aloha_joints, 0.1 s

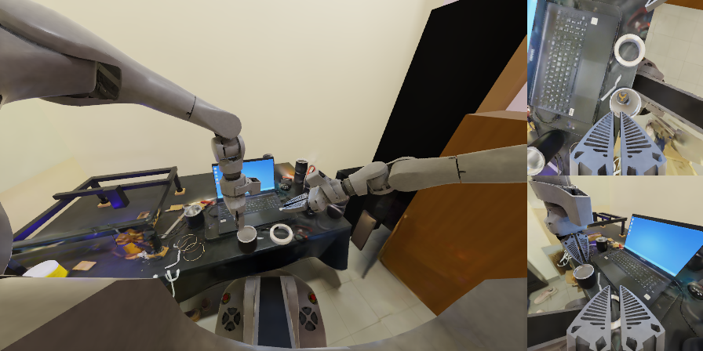R joints 25 -71 -139 -115 67 -5 23, 251 -68 168, 28 74 -61, 94 -35 0, 18. L joints -35 28 132 -104 -114 60 2, 185 127 126, 0 0 -100, -86 -51 0, 12. Base. Camera -236 26 613, 86 0 -51, 0 -100 0
[-0.609, 0.492, 2.297, -1.816, -1.983, 1.046, 0.035, 0.10, 0.441, -1.243, -2.419, -1.999, 1.163, -0.082, 0.405, 0.15, 0.000, 0.000, 0.000]

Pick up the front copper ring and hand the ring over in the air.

[-0.624, 0.561, 2.304, -1.875, -1.769, 1.055, -0.122, 0.11, 0.441, -1.243, -2.419, -1.999, 1.163, -0.082, 0.405, 0.15, 0.000, 0.000, 0.000]
